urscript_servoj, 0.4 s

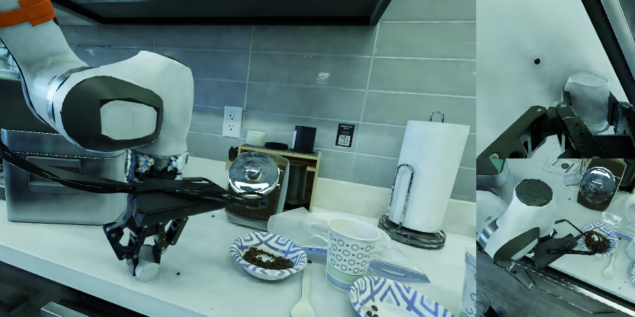R joints 2 13 3 -134 13 149 -81, 526 56 21, 4 13 -99, -96 28 0, 36. Camera 258 -278 300, 84 51 -18, 54 -84 10
servoj([0.0282, 0.2212, 0.0471, -2.3355, 0.2325, 2.6018, -1.4147])
rq_move(150)

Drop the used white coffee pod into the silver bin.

servoj([0.0288, 0.1968, 0.0445, -2.3350, 0.2263, 2.5760, -1.4085])
rq_move(255)
